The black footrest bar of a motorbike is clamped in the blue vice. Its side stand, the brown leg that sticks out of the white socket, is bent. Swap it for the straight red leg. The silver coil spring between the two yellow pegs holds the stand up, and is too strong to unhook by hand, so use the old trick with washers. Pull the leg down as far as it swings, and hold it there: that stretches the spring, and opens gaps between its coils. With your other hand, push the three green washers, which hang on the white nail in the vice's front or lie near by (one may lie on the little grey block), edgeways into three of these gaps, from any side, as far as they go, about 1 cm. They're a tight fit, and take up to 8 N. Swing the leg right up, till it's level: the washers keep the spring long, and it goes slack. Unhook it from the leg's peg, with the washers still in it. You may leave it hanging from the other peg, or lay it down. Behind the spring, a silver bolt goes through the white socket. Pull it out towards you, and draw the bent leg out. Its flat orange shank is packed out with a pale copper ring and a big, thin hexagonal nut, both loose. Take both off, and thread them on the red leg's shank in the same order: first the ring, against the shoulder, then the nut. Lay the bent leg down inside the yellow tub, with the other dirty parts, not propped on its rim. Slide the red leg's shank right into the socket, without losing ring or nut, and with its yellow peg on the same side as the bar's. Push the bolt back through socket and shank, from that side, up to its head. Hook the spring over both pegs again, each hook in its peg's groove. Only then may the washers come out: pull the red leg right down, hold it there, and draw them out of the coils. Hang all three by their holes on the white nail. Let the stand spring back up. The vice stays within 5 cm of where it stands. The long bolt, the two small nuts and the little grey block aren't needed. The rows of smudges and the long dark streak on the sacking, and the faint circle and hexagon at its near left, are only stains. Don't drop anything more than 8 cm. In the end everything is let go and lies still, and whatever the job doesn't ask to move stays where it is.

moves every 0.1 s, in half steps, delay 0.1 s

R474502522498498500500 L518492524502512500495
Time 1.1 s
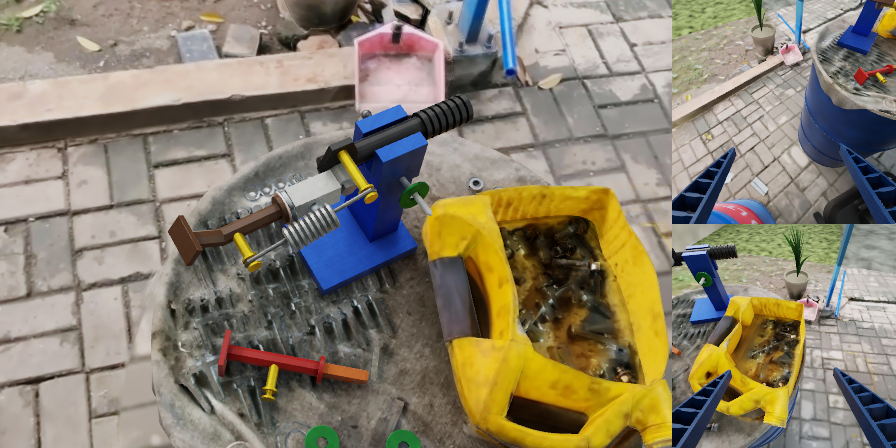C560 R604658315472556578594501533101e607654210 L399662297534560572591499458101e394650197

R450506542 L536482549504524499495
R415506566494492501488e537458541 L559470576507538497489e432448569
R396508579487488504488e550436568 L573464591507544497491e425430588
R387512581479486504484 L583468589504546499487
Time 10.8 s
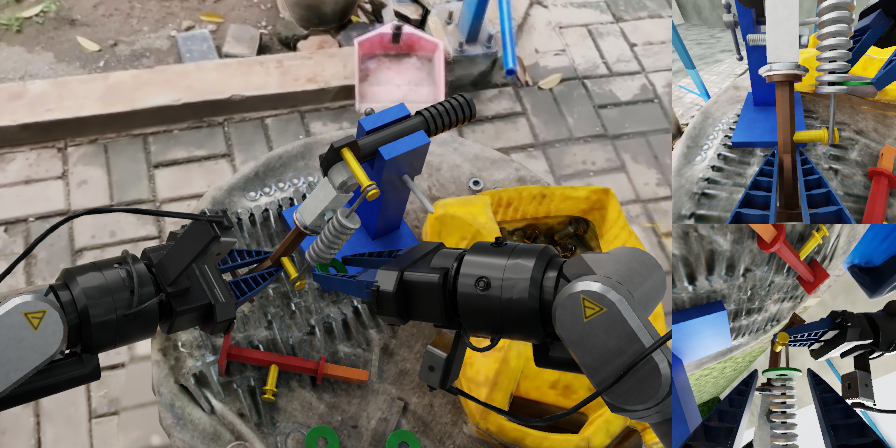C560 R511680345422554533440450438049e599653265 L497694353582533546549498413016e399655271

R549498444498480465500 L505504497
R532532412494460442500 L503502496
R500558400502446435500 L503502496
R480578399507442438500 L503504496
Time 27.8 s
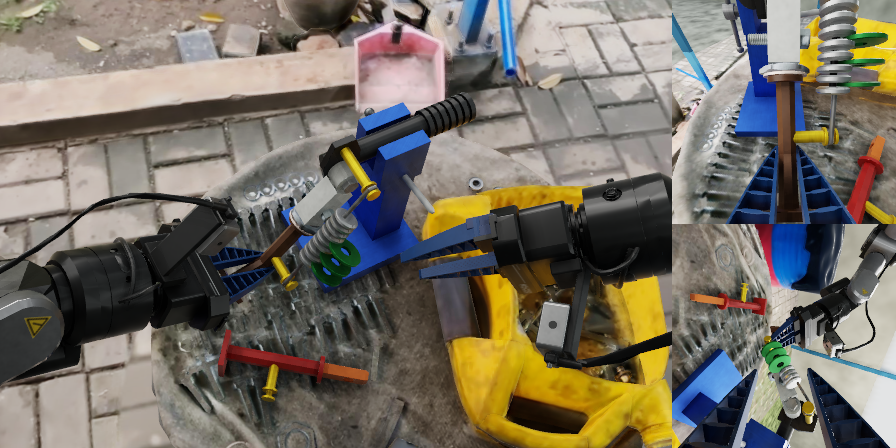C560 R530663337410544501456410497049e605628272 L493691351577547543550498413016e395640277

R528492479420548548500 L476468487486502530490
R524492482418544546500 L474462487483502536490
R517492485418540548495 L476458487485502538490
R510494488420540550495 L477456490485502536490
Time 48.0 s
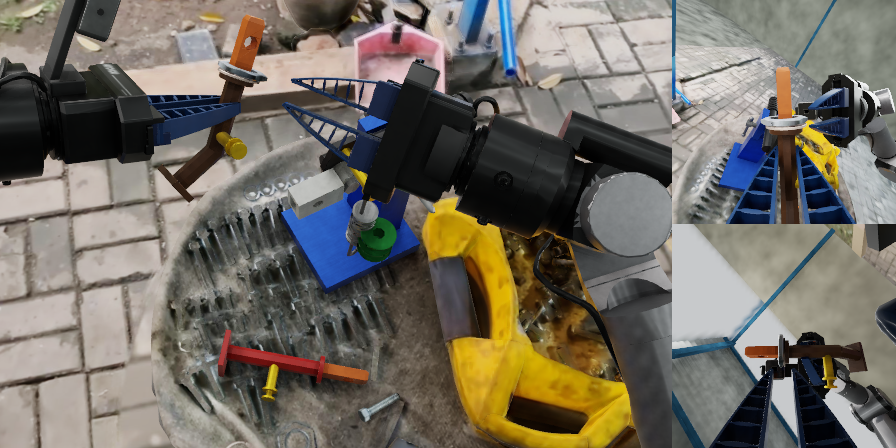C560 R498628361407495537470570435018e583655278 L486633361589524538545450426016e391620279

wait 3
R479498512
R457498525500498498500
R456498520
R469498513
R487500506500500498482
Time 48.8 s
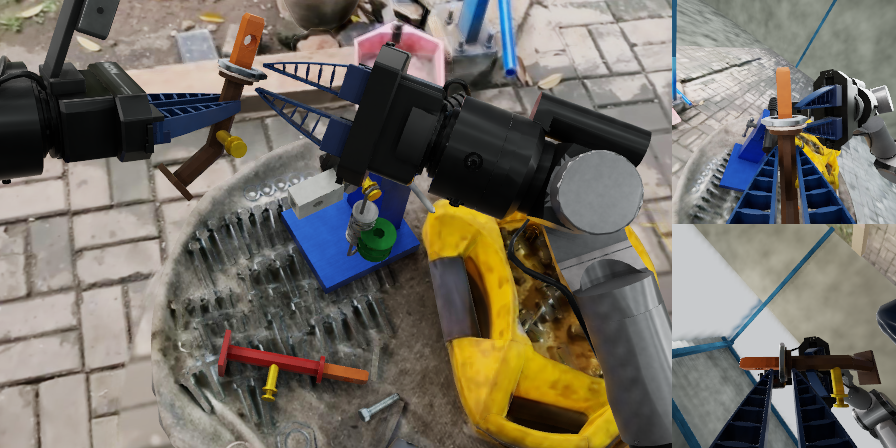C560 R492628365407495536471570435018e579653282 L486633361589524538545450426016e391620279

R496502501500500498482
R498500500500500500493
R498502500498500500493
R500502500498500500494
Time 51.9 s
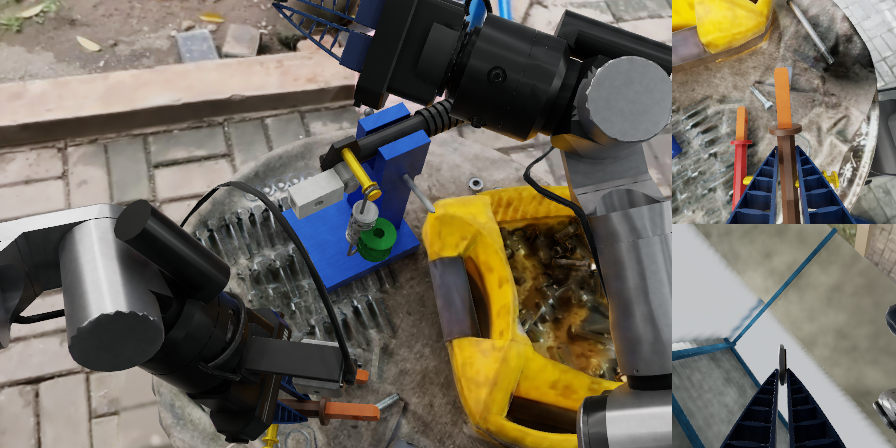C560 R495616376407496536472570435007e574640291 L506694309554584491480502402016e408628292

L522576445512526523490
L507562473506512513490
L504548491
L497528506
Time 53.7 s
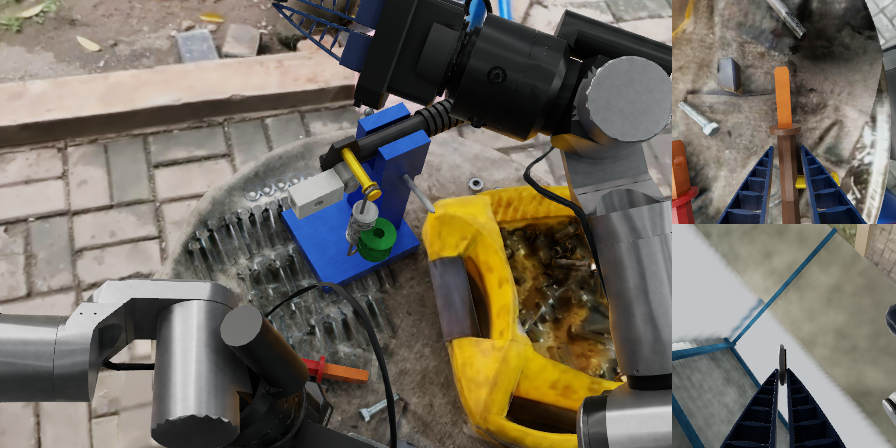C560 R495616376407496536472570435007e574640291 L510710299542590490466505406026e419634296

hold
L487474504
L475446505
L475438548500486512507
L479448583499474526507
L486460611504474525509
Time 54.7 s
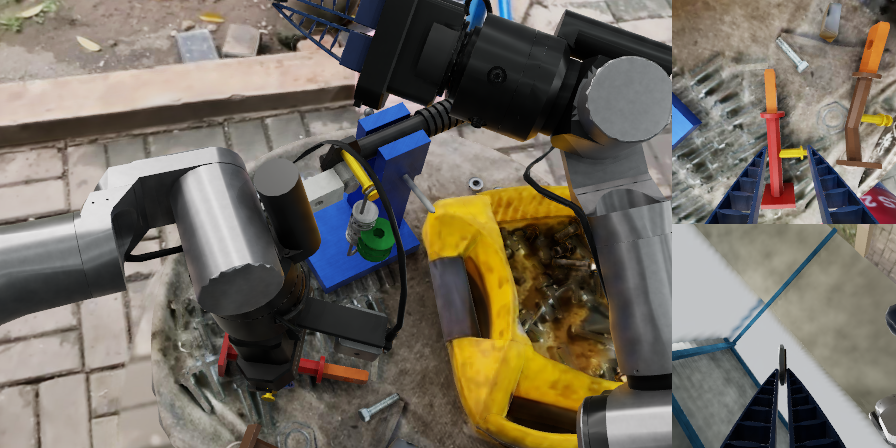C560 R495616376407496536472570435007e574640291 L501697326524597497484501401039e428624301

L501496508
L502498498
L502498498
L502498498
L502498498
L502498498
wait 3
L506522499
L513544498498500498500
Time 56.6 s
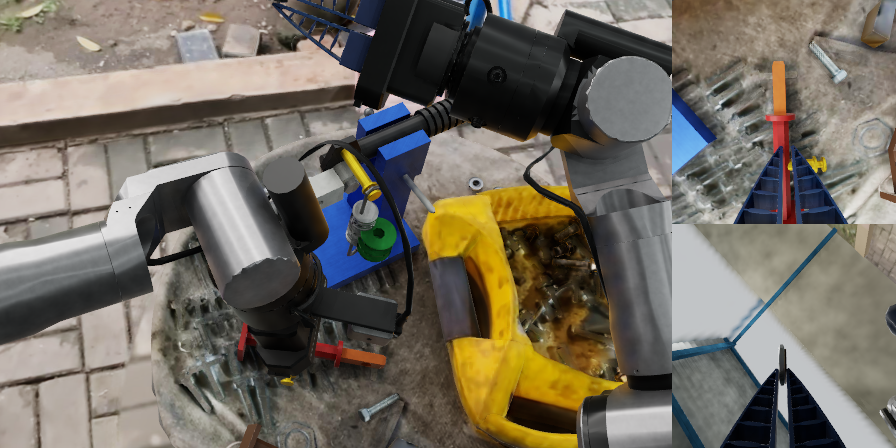C560 R495616376407496536472570435007e574640291 L507705332528596500485504401007e433631301

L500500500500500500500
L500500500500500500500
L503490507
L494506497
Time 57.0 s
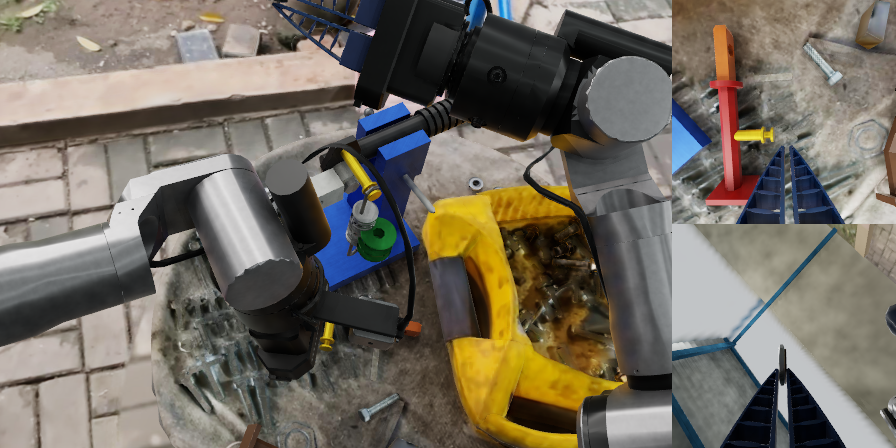C560 R495616376407496536472570435007e574640291 L507706330528596498485503401005e433631301

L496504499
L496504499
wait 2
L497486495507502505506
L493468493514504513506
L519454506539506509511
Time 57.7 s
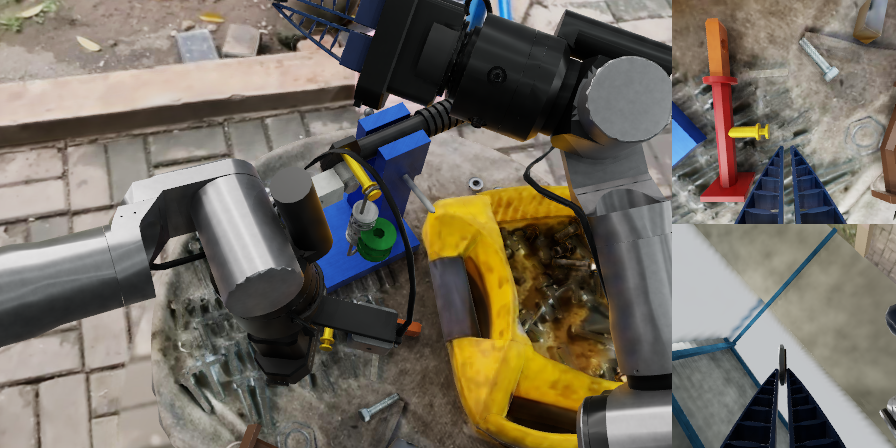C560 R495616376407496536472570435007e574640291 L506705329525597500484504401008e433630301

L543452522560504503508
L560474529565506490513
L562494540563506479509
L535526529542508483509e488552490
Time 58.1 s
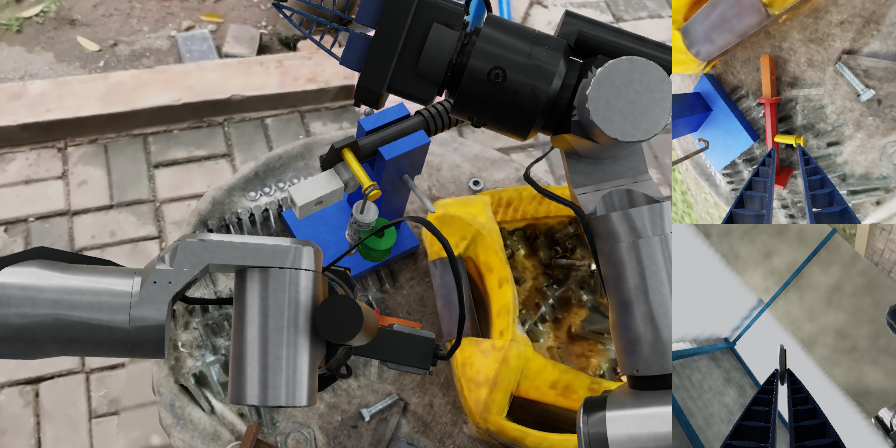C560 R495616376407496536472570435007e574640291 L514697336527588539485544412023e433626301

L511546516524510490505e482556487
L499534508509504496500
L498514498
hold
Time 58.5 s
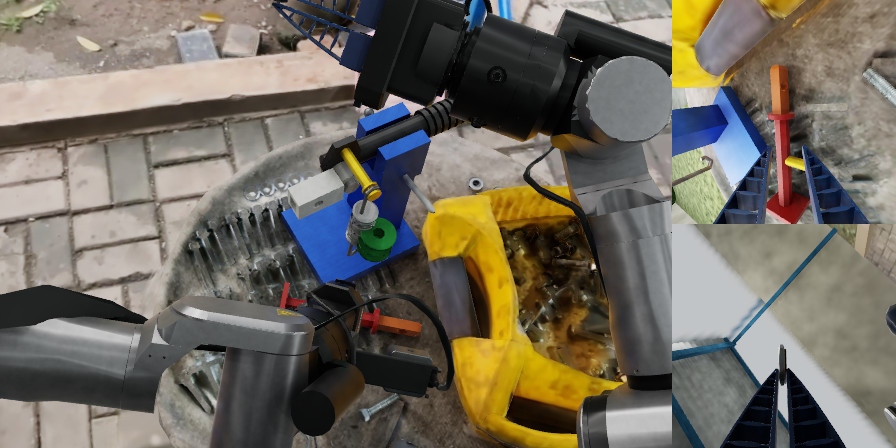C560 R495616376407496536472570435007e574640291 L517703339534579551484559421030e432634300

L500496502
L500496502
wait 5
L511518516
L523536531502498498500
L518536524502498498495
L508528510500500500495
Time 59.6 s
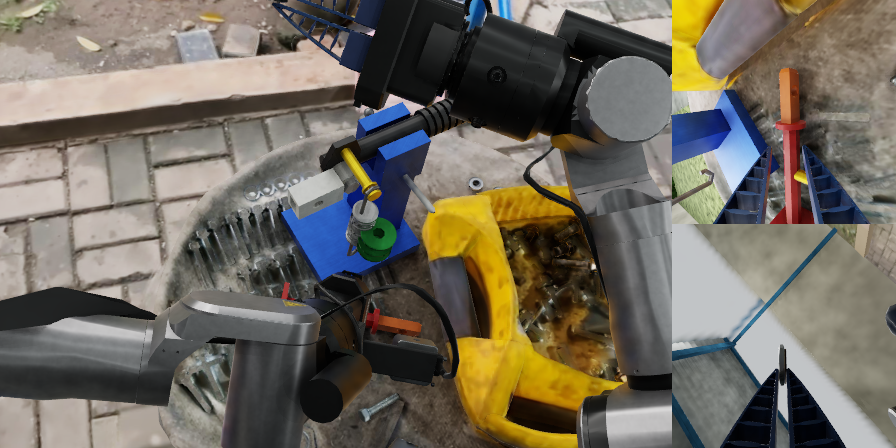C560 R495616376407496536472570435007e574640291 L520706343535578552485560421029e434636300

L503514505500500500479
L502508498500500502481
L501504496498500500491
L501504496498500500491
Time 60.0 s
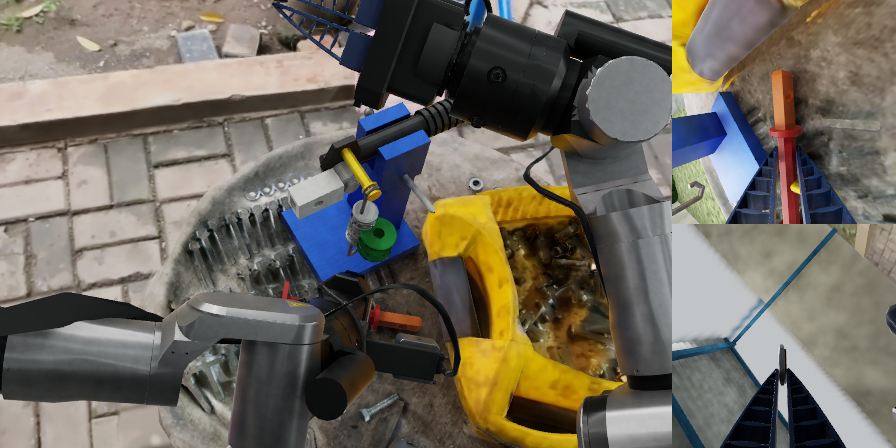C560 R495616376407496536472570435007e574640291 L521708345535577553485560421016e435637299

L500504498500500500491
L496476491
L490450486496500499490
L473412481482498489490
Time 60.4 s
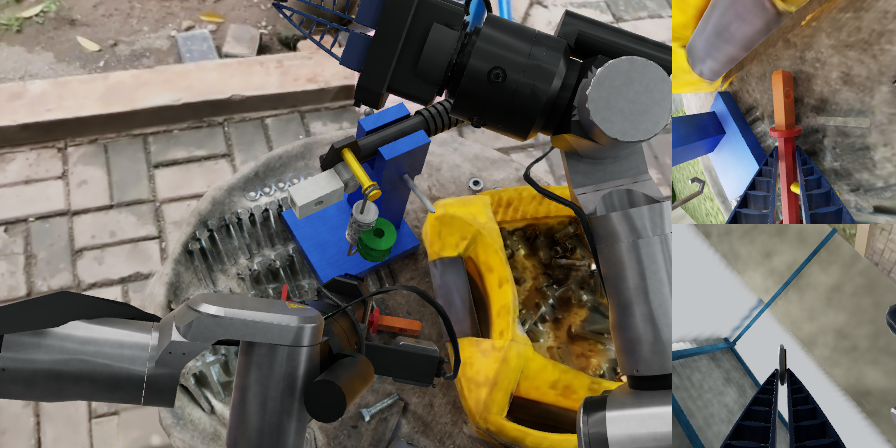C560 R495616376407496536472570435007e574640291 L520706343535578551485559421016e433635299

L454394473467496480490
L435384480457484468490
L428384483452476461490
L418394503453460449490
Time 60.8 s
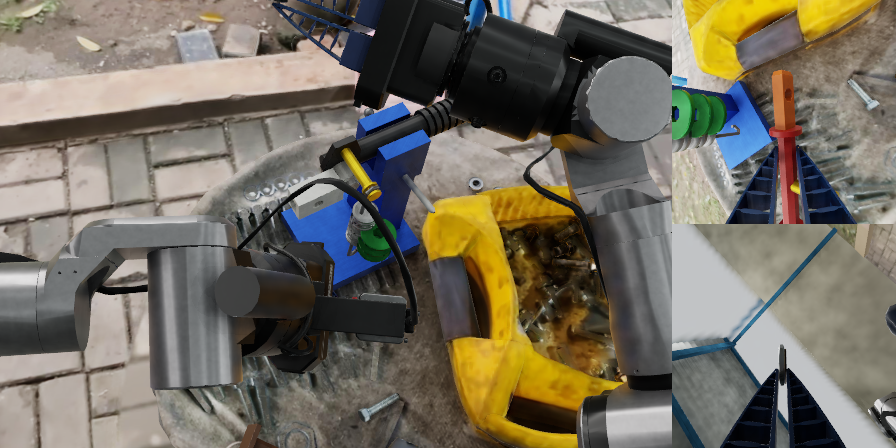C560 R495616376407496536472570435007e574640291 L510686337546582532499537407016e417624296

L415404519452450438490
L417408542455448433490e402522423
L426404562460448430490e428534430
L441398568464456430490
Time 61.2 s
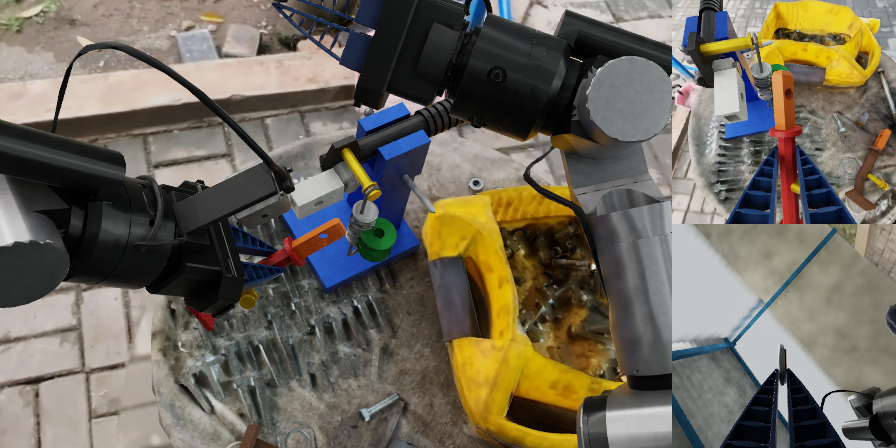C560 R495616376407496536472570435007e574640291 L495664341572565526538496407016e396623284

L450396572469466435490
L463392568476476443490
L472394562479482449490
L491420549487490469490
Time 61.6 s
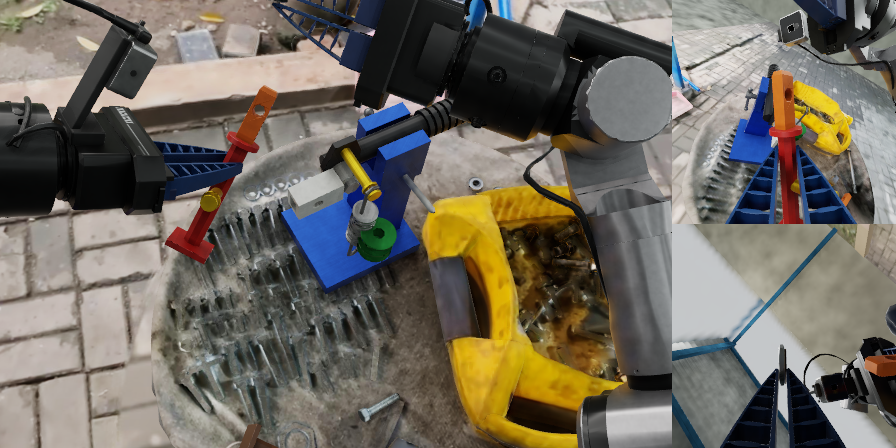C560 R495616376407496536472570435007e574640291 L486642355587535533547458422016e392628278

L505446540494496487490e529510530
L511472518e523508520
L507488507
hold
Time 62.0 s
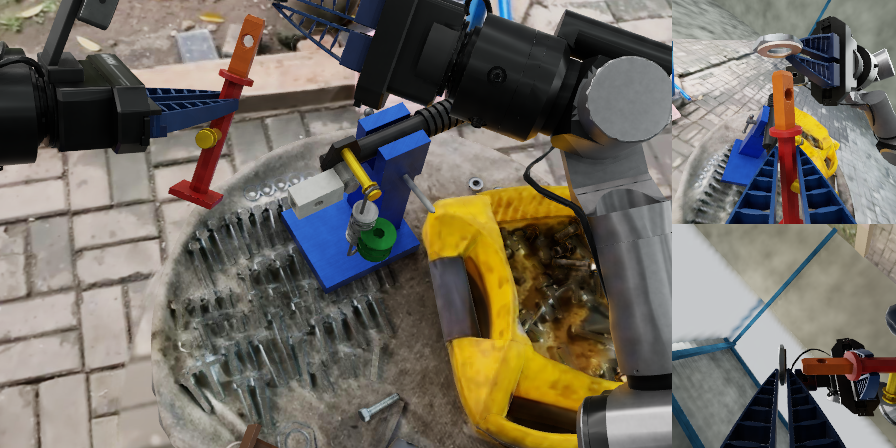C560 R495616376407496536472570435007e574640291 L486632361589528535545451425016e396630282

hold
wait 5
R503510494500502502494
R504518489497504506494
R503522486
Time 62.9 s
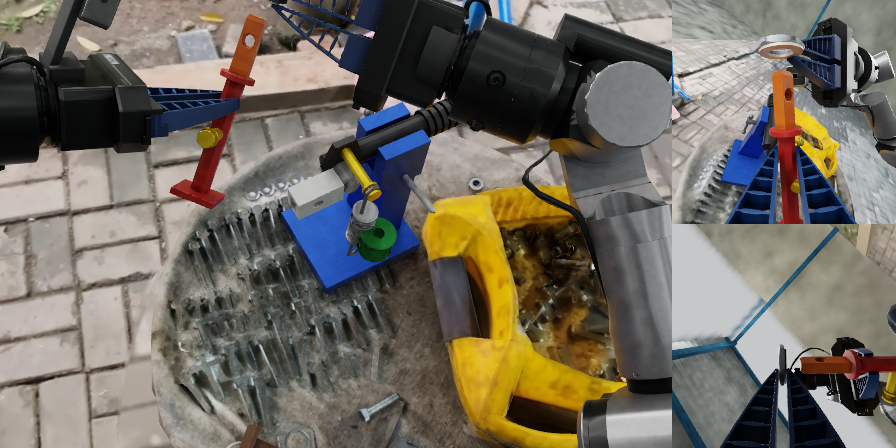C560 R495616375407495537470570435007e574641290 L486633361590528535544451425016e396630282

R500520488
R498516487
R496516487
R497512493
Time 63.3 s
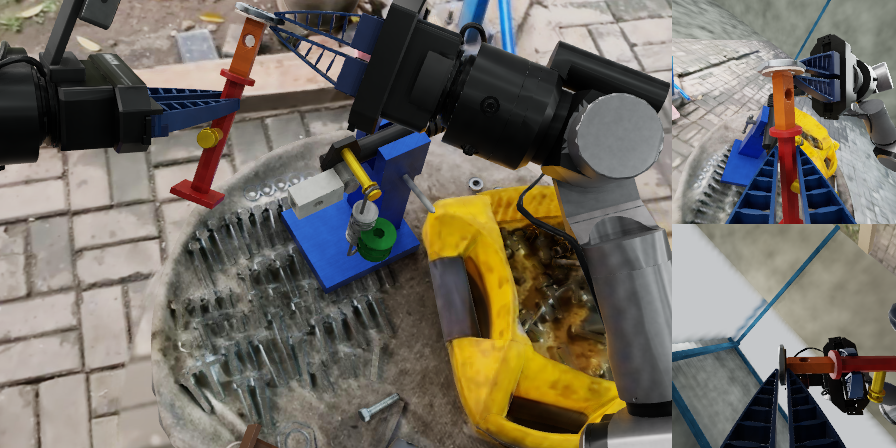C560 R495620372408494538469569435007e576646288 L486633361590528535544451425016e396630282

R499506496
hold
hold
R496514489
R492528478
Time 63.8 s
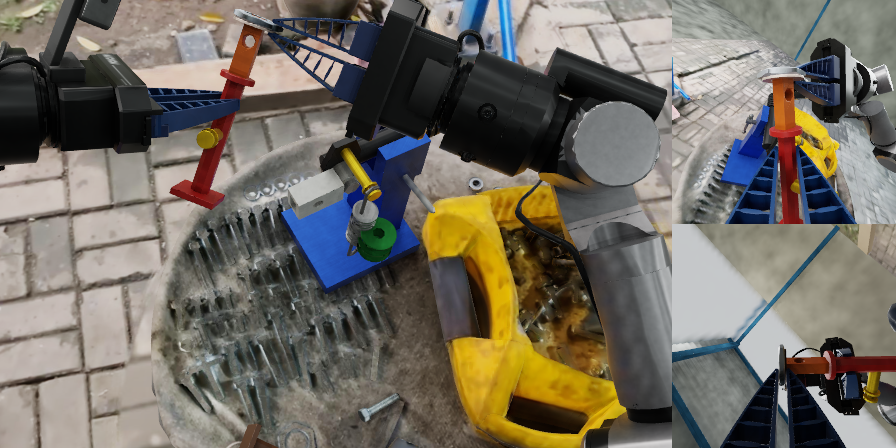C560 R494621372408494538469569435007e576648286 L486633361590528535544451425016e396630282

R489536472
R489536472
R493522484498500500514
R497512495498500500509
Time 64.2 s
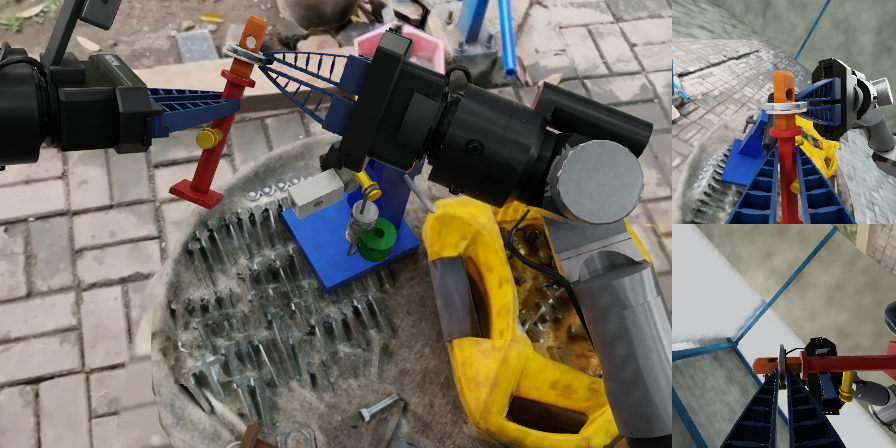C560 R492626367408494538469569434008e578652283 L486633361590528535544451425016e396630282

R500504500500500500506
hold
hold
hold
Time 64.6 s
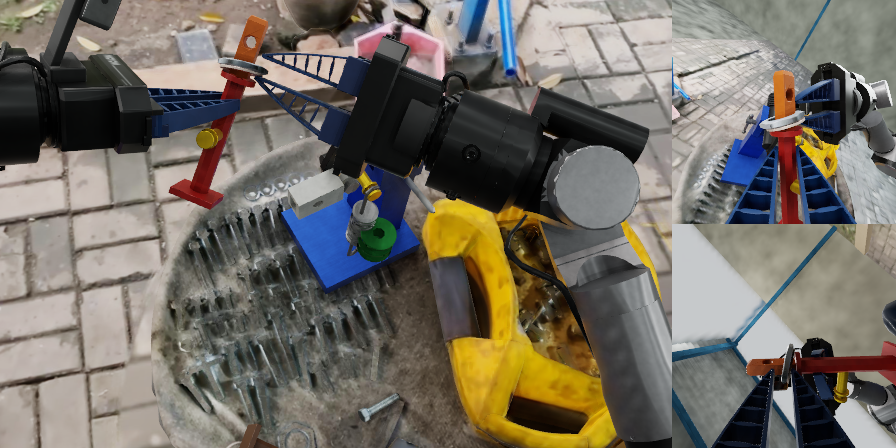C560 R492627366408494538469569434016e579653282 L486633361590528535544451425016e396630282

R529506487498500498500
R558508474496500497500
R564542449474500475500
R555576425452500452500
R541594408445504433507
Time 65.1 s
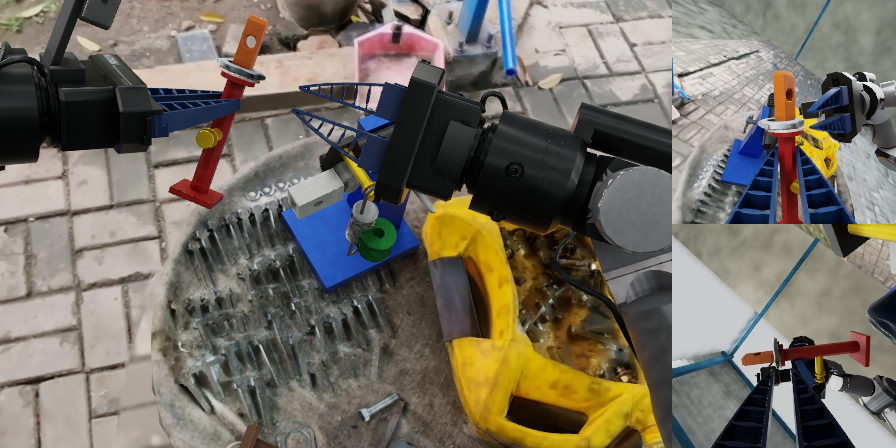C560 R501632358408510537476561424016e588650278 L486633361590528535544451425016e396630282

R521562441468504453507e548438491
R518560436469506448505e524436504
R518590416451518432506
R514598401452522418505
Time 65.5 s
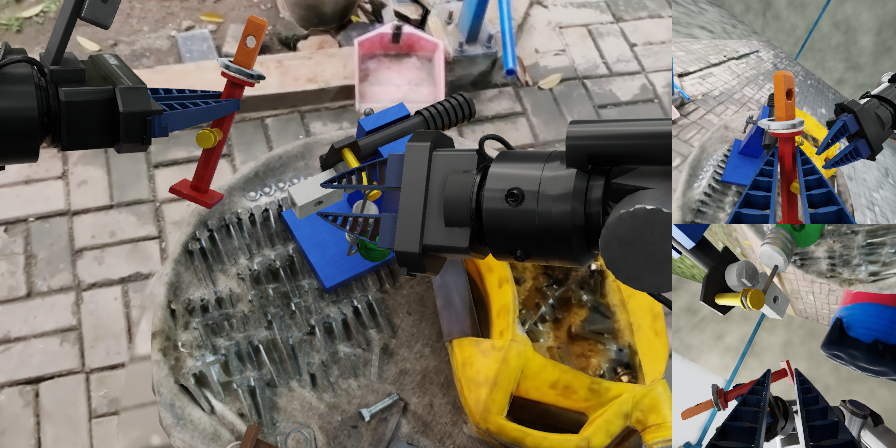C560 R507649343423557531491538408024e599635277 L486633361590528535544451425016e396630282

R504600399458526421507
R498598402463528424505
R492600401469526435506
R491602403475526447500
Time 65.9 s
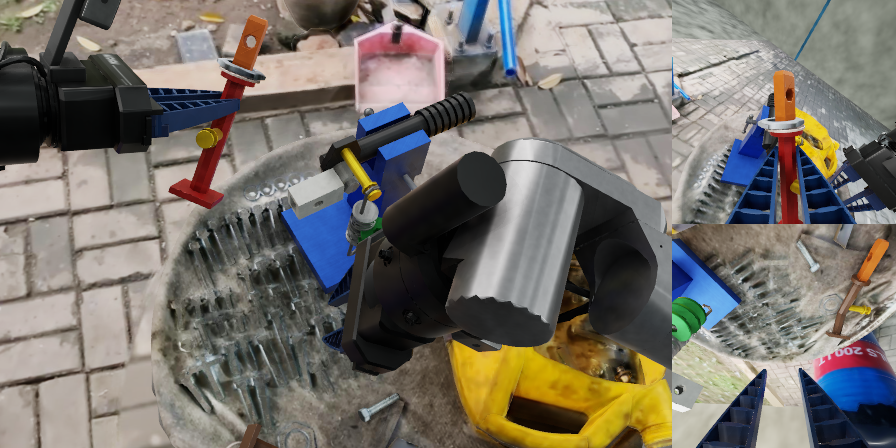C560 R509671323472594516482512402032e589623287 L486633361590528535544451425016e396630282

R497604404483522462506
R499604404486518475500
R504586423490512488500e485514503
R505566440495508495500e502504498
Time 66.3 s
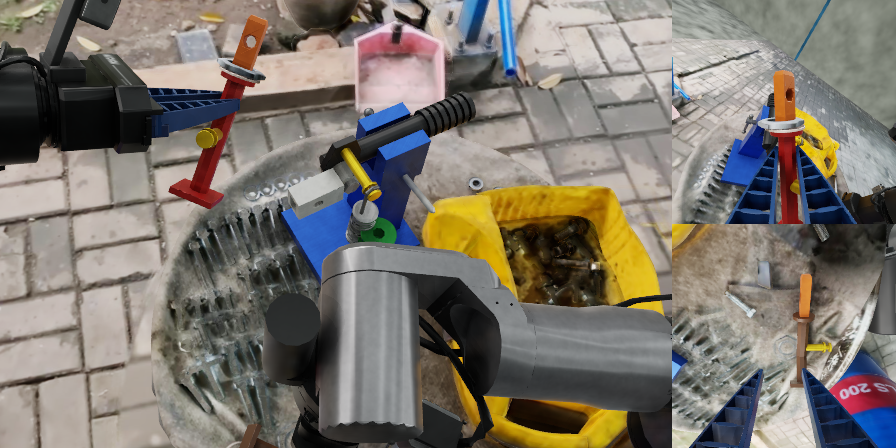C560 R508691304497600506468505405038e576626294 L486633361590528535544451425016e396630282

R509530475
R504510491
hold
hold
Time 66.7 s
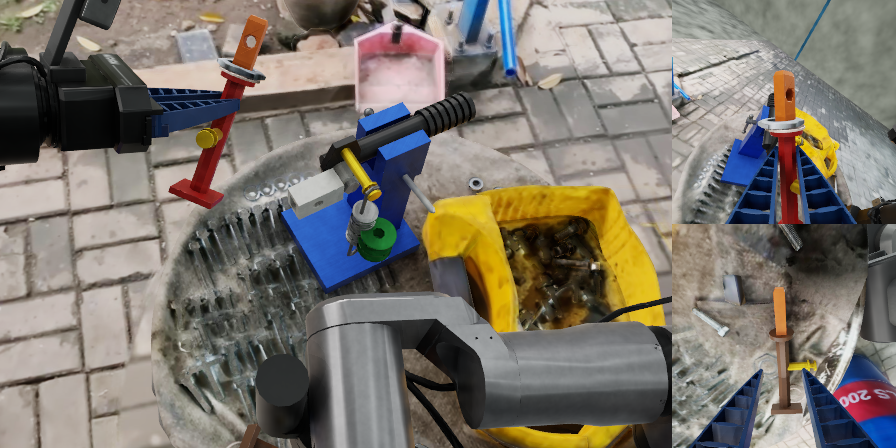C560 R509697299499600505466505406038e576627293 L486633361590528535544451425016e396630282

R500524502500498500500
R500546502
R502558498498496500500
R502558498
R502546498498498500493
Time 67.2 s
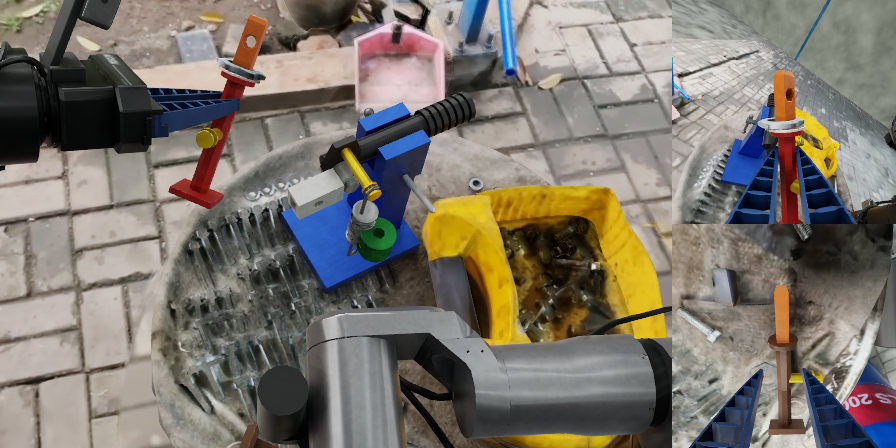C560 R509705300498600506468505405038e576631293 L486633361590528535544451425016e396630282

R500532498498500500493
R500516500500500500471
R500506500500500500474
R500500500500500500486
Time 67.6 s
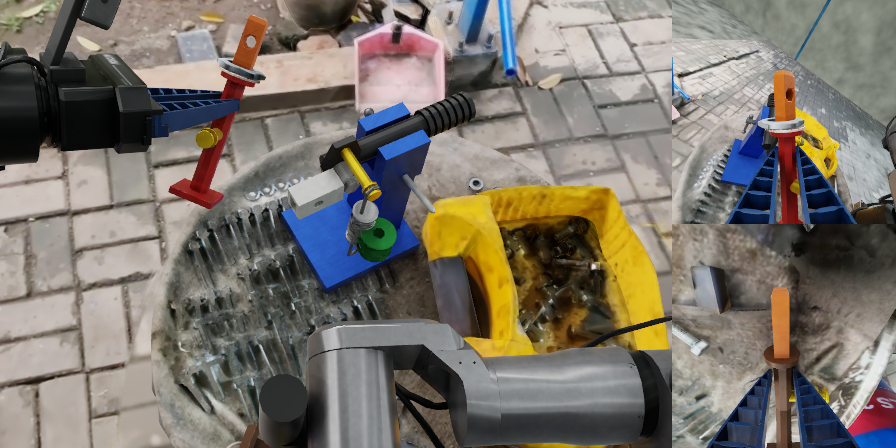C560 R509711299498600505468504405018e576634292 L486633361590528535544451425016e396630282

R500500500500500500491
R500500500500500500491
R500500500500500500491
R506468503500502500490
R509438508500506500490
R549436544501532496490
